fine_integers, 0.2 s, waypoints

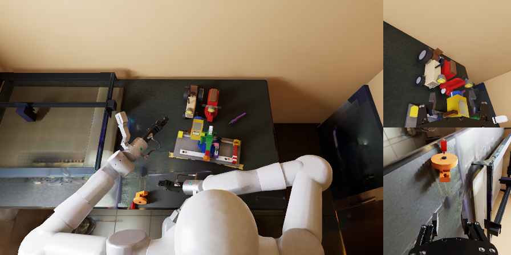R 263 177 101, 16 78 -61, 18 58 79, 38. L 510 182 228, 82 -50 -29, -11 -63 77, 56. Camera 36 52 1191, 42 0 -91, 0 -100 0
26346,17724,10134,3653,27391,13579,3755,51027,18243,22791,19948,3953,11101,5614

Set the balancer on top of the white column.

24757,19766,8376,3775,27386,13752,3754,51368,18660,22919,20087,3899,11221,5662
